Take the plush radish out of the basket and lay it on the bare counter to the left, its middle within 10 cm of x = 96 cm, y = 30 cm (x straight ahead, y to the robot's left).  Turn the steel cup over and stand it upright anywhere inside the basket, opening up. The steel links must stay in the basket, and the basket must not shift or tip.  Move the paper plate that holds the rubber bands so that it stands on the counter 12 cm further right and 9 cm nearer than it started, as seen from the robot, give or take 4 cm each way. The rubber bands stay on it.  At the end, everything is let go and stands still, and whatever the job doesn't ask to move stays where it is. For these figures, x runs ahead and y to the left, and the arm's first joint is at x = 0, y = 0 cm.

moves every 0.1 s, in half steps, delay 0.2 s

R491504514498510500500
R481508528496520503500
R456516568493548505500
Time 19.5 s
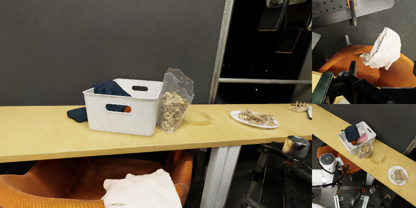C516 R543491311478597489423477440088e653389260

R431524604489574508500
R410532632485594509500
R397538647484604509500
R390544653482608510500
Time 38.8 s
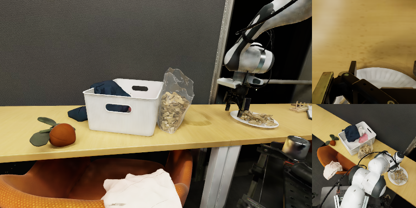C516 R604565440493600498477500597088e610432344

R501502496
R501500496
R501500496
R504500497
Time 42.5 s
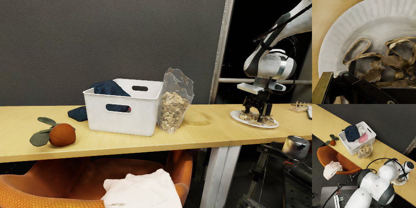C516 R633571442494600500482499598088e623434348

R537516521496492501500
R518516517496492501500
R507516515496492501500
R504514511496492501500
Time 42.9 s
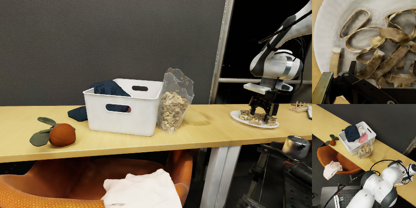C516 R641571444494600500482498598088e627436349

R504514509496492501500
R504514509496492501500
R504514509496492501500
R506514511498494500500
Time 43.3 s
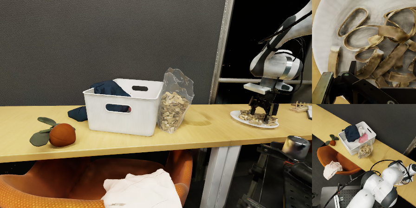C516 R642571444493600500481499598088e628437350

R504512511
R504512511
R504512509
R504512507
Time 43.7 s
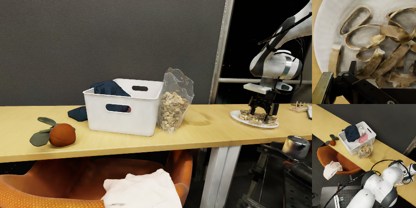C516 R642571444493600498479500598088e628438350

R502512508
R502512508
R501508506
R501506506
R499496504
R498488500
R494470499
R489454498
R485434495
R480418492
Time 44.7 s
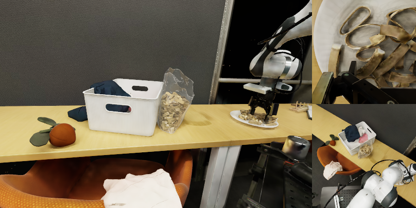C516 R642571445493600498478500598088e628437350

R481422487
R484434483
R489454478
R495470476
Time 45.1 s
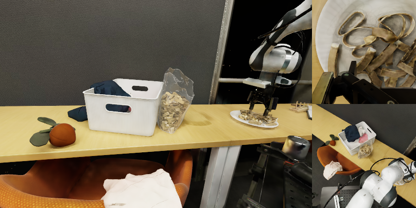C516 R640562447493600499477499597088e627434348

R497480476
R498482478
R496482480
R495480483
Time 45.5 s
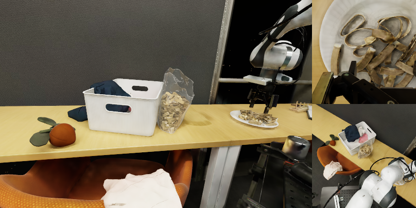C516 R640561446493600499477499597088e626432347

R495480485
R496484489
R498490492
hold
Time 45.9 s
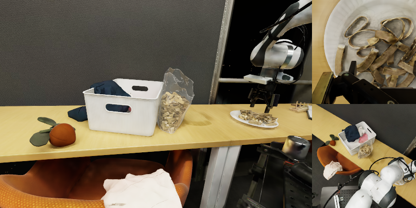C516 R639559444493600499478500597088e626430346

R502504502
R503506505
R502506508
R502506508
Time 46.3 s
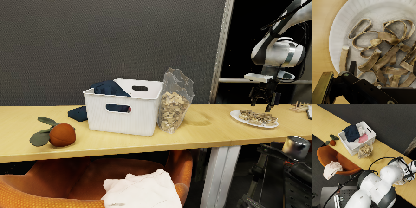C516 R639558443493600498479500598088e626428345

R502506508
R502506508
R502506508
R502506508
R502506508
R502504508
R499504506
R499502506
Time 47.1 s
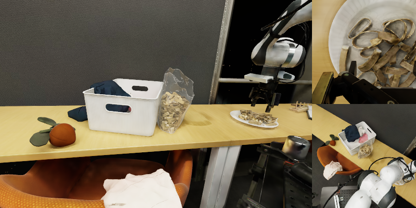C516 R639558443493600499479500598088e626428345

R499500506
R499500504
hold
hold
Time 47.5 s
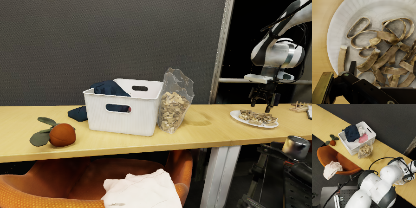C516 R639559444494600499478500598088e626429346

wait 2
R487500496
R472500493
R436504488
R403506483
R375508476
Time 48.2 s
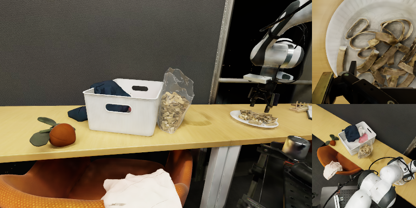C516 R637559444493600499478500598088e624429346

R362510471
R367516468
R377520468
R406536470
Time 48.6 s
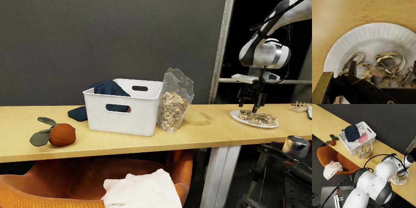C516 R617561442493600499478500598088e618430344

R430552475
R464558481
R485558487
R497550495
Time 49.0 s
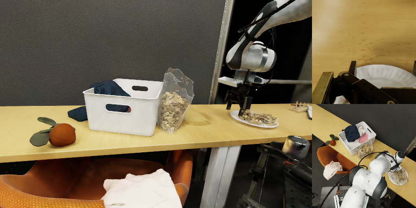C516 R604565439493600498478500597088e612431344

R500540498
R501526504
R505514507
R512506510
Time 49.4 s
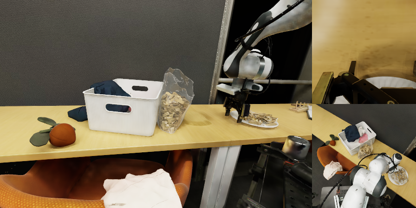C516 R604573437495600498477501597088e611435345

R518500511501504506500
R520498510
R520500508
R515500505
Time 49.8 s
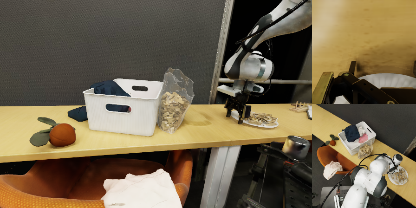C516 R606574438495600498479501598088e612437346

R513502504
R506502501499496504500
R502502502499496504500
R500502500499494504500
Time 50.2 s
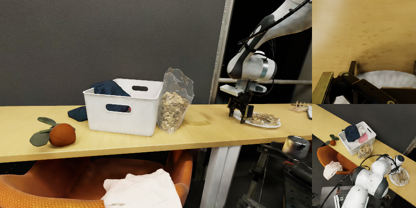C516 R610574440495600499481500598088e613437347

R498500498499494504500
R497500496499494504500
R497500496499496504500
R497500496499496504500
R497500496
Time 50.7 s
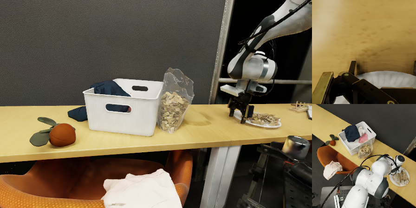C516 R610574440495600499480500598088e614437347

R497500496
R497498496
R497498496
R497498496
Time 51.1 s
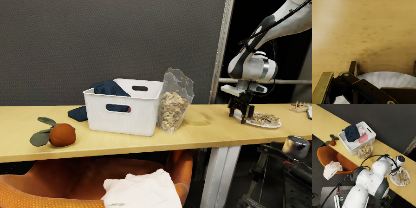C516 R610574440494600499479500598088e614437347

R497498496
R497498496
hold
hold
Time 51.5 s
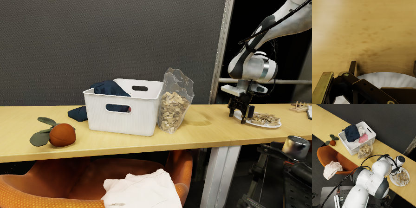C516 R610574440493600499479500598088e614437347

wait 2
R504498501
R511498502
R525496505
R540496506
R557496511
R572496514
R580498514
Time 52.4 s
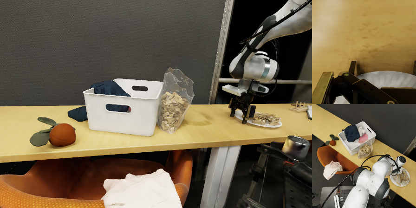C516 R614574440493600498479500598088e616437347

R583498516
R583500516
R581502518
R579506519
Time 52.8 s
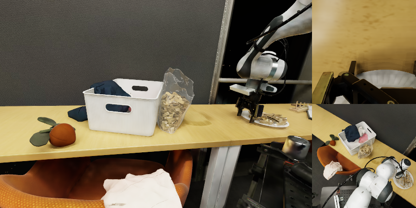C516 R625573442492600498480500598088e621437349

R579508519
R571510518
R564510516
R547512513
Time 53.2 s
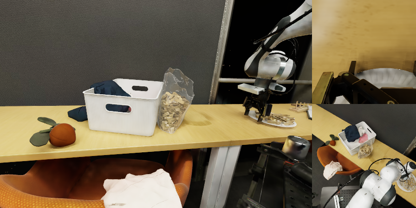C516 R635572444492600499480500598088e626438350

R537512511
R526514507
R519514504
R517514505
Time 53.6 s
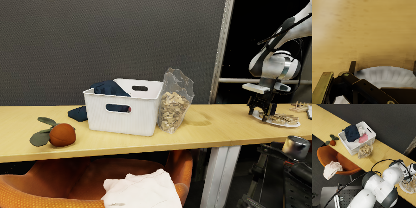C516 R640572445491600499480500598088e629439350

R517514503
R517514503
R517514503
R515514503
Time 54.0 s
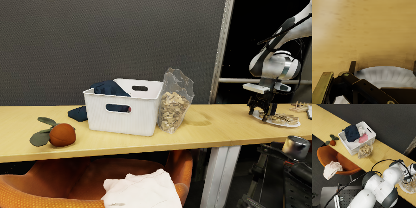C516 R641572445491600499480500598088e629439351

R513512502
R508508500
R504504501
hold
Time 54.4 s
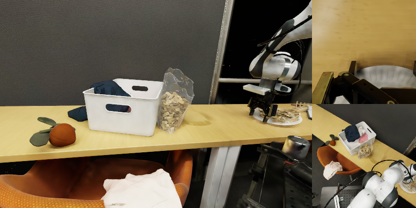C516 R642573446492600498479500598088e629440351

hold
R498496500
R498496500
R498496500
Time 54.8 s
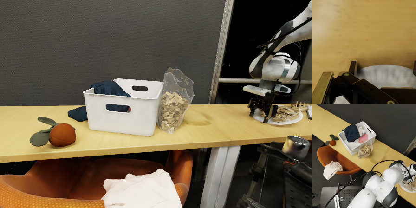C516 R643574446493600498478500598088e629441351

R498496500
R498496500
R498496500
R498496500
R498496500
R498496500
R498494500
R500492500
R500492500
R500492498
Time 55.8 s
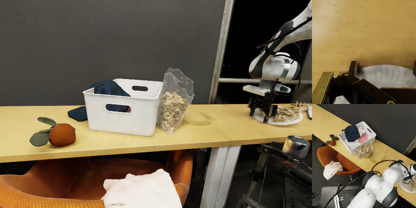C516 R643574446493600498479500598088e629441351

R501494496
R501494494
R503494493
R503494493
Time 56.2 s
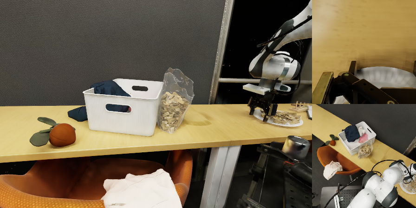C516 R643572447493600499479500598088e629440351

R505492493
R504492491
R504492491
R506492491
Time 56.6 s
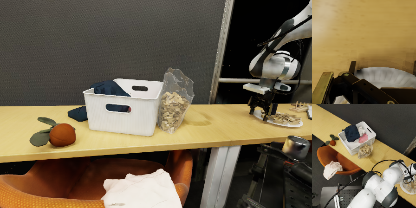C516 R643572447493600499479499598088e629440351

R506490489
R506488489
R502482489
R500476490
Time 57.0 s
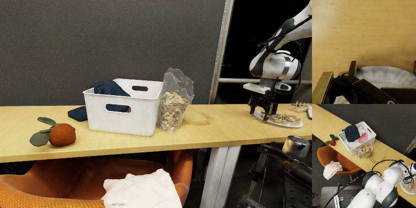C516 R644571448494600500479499598088e629440351

R500476488
R499478486
R498484482
R498490478
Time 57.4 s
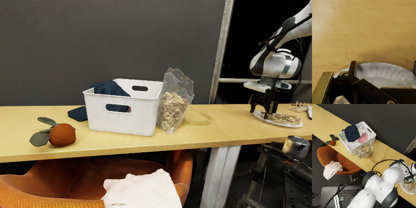C516 R644569449494600501479498598088e629439351

R498492478495500503500
R498494478495500503500
R498492478
R498492482
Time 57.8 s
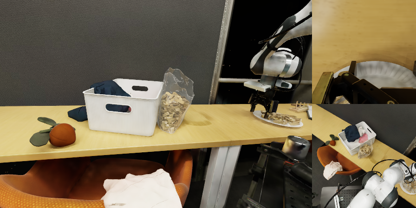C516 R644569449494600501479498598088e629438350

R497492486
R498494492
hold
hold
